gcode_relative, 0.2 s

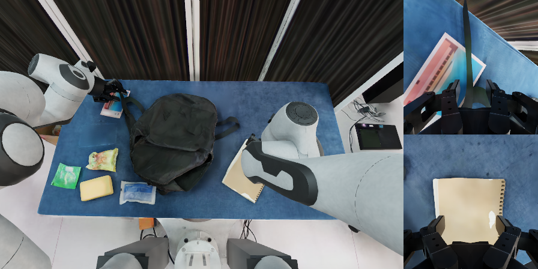R 402 -223 87, -1 0 -100, -53 -85 0, 75. L 674 349 32, 22 -45 -86, 39 -77 50, 40. Camera 181 -2 840, 37 0 -93, 1 -100 1

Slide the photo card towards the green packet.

T1 G91 G1 X0.0 Y0.0 Z0.0 A0.0 B0.0 C0.0 S75.0
T2 G91 G1 X-3.5 Y3.4 Z-2.9
